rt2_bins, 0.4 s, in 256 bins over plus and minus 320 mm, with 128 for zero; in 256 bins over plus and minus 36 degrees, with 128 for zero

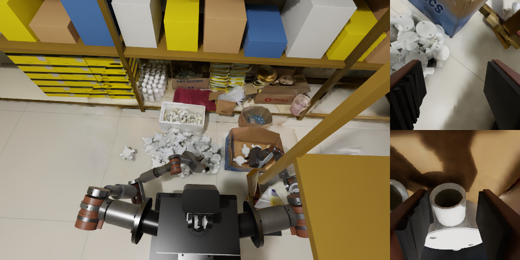R 481 -409 34, 0 41 -91, -99 15 6, 34. L 345 -31 325, 17 -58 -80, -80 -56 24, 43. Camera -89 23 1607, 47 0 -88, 3 -100 2

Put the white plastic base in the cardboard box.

0 130 128 133 128 127 129 108 128 128 128 128 128 128 107
